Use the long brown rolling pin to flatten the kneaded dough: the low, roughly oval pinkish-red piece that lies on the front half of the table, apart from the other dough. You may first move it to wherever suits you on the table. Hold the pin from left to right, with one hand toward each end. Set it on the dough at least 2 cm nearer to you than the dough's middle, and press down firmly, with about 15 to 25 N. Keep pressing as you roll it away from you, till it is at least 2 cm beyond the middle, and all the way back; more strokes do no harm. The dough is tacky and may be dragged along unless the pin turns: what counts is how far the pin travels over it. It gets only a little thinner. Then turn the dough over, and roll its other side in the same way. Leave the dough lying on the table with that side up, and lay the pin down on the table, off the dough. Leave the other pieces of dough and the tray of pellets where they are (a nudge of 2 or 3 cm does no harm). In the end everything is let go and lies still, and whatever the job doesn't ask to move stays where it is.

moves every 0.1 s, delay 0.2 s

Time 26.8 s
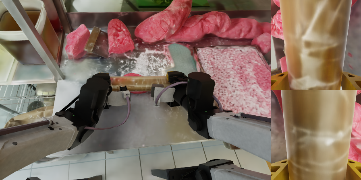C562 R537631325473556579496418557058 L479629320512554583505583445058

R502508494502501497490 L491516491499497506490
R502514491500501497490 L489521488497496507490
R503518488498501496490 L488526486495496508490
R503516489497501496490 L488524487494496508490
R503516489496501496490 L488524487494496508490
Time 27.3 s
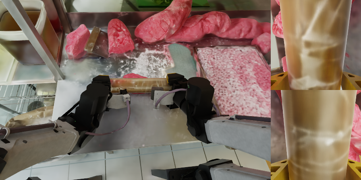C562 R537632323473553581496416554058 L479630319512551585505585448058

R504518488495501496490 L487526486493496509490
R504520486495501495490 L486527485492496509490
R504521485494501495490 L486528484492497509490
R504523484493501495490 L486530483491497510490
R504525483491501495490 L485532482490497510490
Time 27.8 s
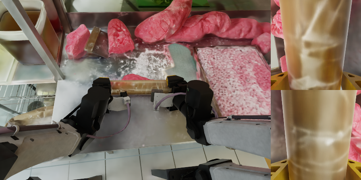C562 R537634323473552581496415553058 L479632318512551585505586449058

R505527482490501495490 L485533481489497510490
R505528481489501495490 L485534481488497510490
R505528481489501495490 L485534481488497511490
R505528481489501495490 L485534481488497511490
R505528481489501495490 L485534481487497510490
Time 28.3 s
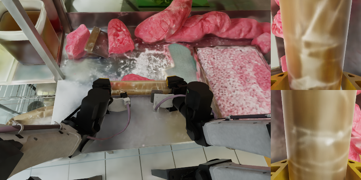C562 R537634322473551582496414552058 L479632318512549586505586450058

R505528481489501495490 L485534481487498510490
R505528481489501495490 L485534481487498510490
R505528481488501495490 L485534481487498510490
R505528481488501495490 L486534481487498510490
R505528481488501495490 L486534481487498510490
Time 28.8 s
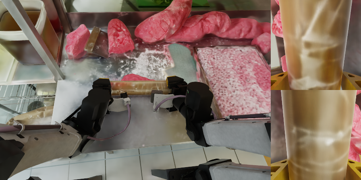C562 R537634322473550582496414551058 L479632318511549586505587450058

R505527481489501495490 L486534481487498510490
R505533476483501494490 L485540476481498510490
R506539471477501493490 L484546470475498510490
R507539468470501492490 L484545468469498510490
R508540464463501492490 L484545466462498509490
R507537465459501492490 L483543465458499508490
R507535465458501492490 L483541464456500507490
R507532466458501493490 L484539463455500506490
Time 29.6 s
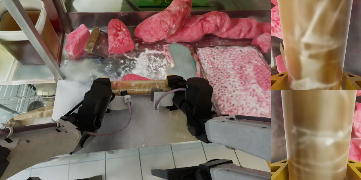C562 R537634323474558577494419559058 L479632318510557581506581442058

R507529467458501493490 L484537463455500506490
R507526468459501493490 L485534462455500505490
R506524468460500493490 L486532462455500504490
R507521470461501493490 L487530463456500504490
R507519471462501493490 L488527464457500503490
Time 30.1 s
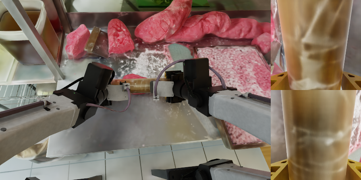C562 R537633324476579556492441580058 L478632319511579560509560420058

R507516473463501493490 L489524466458500503490
R506514475464500494490 L490522467459500502490
R506512476464500494490 L491520468460500502490
R506510476465500493490 L492517469461500501490
R505508479466500494490 L492515471461500501490
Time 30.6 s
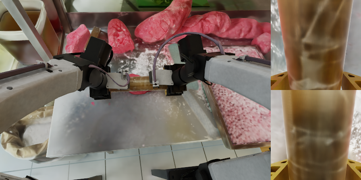C562 R537633325478593528491469595058 L478632321513594533510531406058

R505506480466500494490 L493512473462500501490
R504505488469500494490 L493511479464500501490
R503504496473500495490 L494509485467500500490
R501505507479500495490 L496509496473500500490
R500506518484499496490 L497510506478500500490
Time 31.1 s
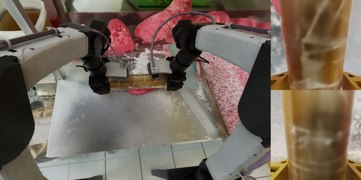C562 R536632327481598497490501600058 L477632322516599502510500401058

R499508525490499497490 L497511514484499500490
R498510531496499498490 L498513520491499500490
R497512535 L499514525496499500490
R497513539505499498490 L499515528
R497515541507500499490 L499517531502500500490
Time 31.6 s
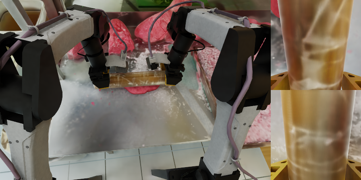C562 R536631329483595473490526596058 L477632325518596477510475404058

R497516540509499499490 L499518529504499500490
R497517537509500498490 L499520528503500500490
R498518534507500498490 L499521525
R498517531507500498490 L500520522
R499518528506500498490 L499521518501499500490
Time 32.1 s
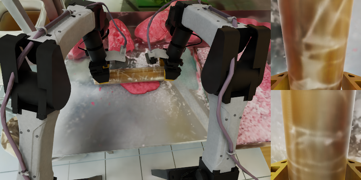C562 R535631334483594470490529595058 L477632330518595474510472405058

R499518525505500498490 L499521517
R499518524505500498490 L499521516500500500490
R499518523504500498490 L499521515499500500490
R500518520503500498490 L499521512
R500517515 L499521507497500500490
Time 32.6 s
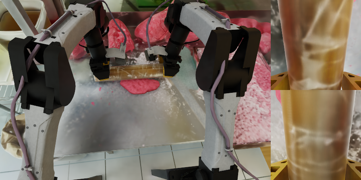C562 R535632339483594470490528595058 L476633334518595475511473404058

R500516510 L499519501496499500490
R500514508 L500517500496499499490
R500514508 L500517500496499499490
R500513507 L500516500496500499490
R501513507 L500516499496500499490
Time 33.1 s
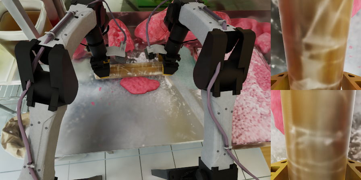C562 R535634342483595472490527596058 L476634337518595476511474404058

R501513506 L500516499496500499490
R501513506 L500516498496499499490
R501513506 L500516498496499499490
R500512510504500498490 L501514503500499499490
R500511513507500498490 L501514508504499499490
R499507514512500499490 L501509509508499500490
R499503516516501499490 L501504512513499500490
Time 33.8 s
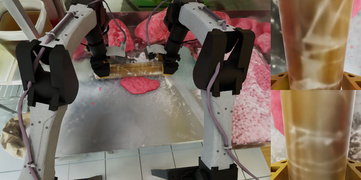C562 R535634342483595472490527596058 L476634337518595476510474404058

R500496517521501500490 L501497513518499501490
R499489518524500500490 L501490513521498502490
R500481519528500500490 L501482513524498503490
R500472520530500500490 L500474514527498503490
R499463520533500500490 L501466514529498503490
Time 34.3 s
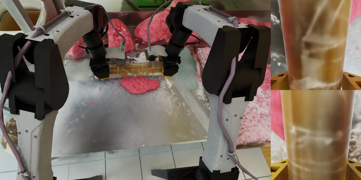C562 R535634342481597485490513599058 L476634338519598490510488401058

R499455521535501501490 L501458514531498503490
R500450519536501501490 L501453513532497503490
R501446518537501501490 L500449512533497503490
R501448516536501501490 L500452510533496503490
R500452516536501501490 L500456509532496502490
